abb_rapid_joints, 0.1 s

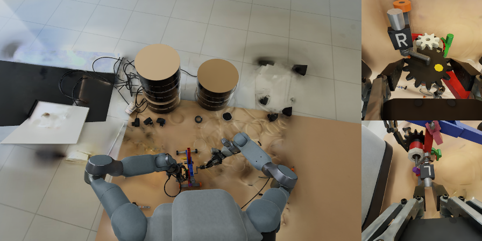R joints -26 51 -37 57 27 -7 -78, 322 -130 133, -40 70 -59, 85 3 -53, 14. L joints 2 -52 85 -94 134 -24 -18, 281 12 113, -12 -47 -87, 99 2 -15, 76. Camera 66 52 1517, 40 -2 -92, -5 -100 0
T_ROB_R: MoveAbsJ [-26.5,50.9,-37.3,57.5,26.6,-6.8,-78.4], vmax, fine, tool0;
T_ROB_R: g_MoveTo 13.6;
T_ROB_L: MoveAbsJ [2.2,-51.8,85.2,-94.2,134.1,-23.8,-17.8], vmax, fine, tool0;
T_ROB_L: g_MoveTo 75.9;

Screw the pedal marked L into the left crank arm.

T_ROB_R: MoveAbsJ [-26.8,50.7,-37.1,57.9,27.0,-6.7,-77.7], vmax, fine, tool0;
T_ROB_R: g_MoveTo 0.0;
T_ROB_L: g_MoveTo 35.4;
